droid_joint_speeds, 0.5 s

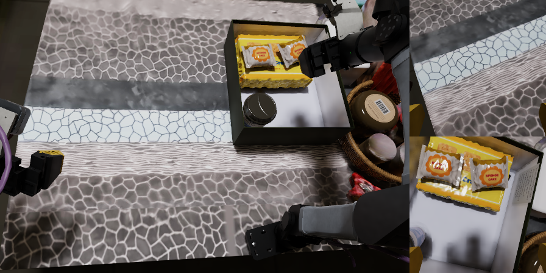R joints -23 85 87 -62 -6 -30, 336 -436 256, 51 -11 -85, 10 -98 18, 93. L joints -23 60 58 -45 8 8, 263 172 233, 57 -40 -72, -57 -82 1, 93. Camera 37 -17 730, 33 -21 -92, -25 -96 13

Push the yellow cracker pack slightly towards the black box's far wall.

done
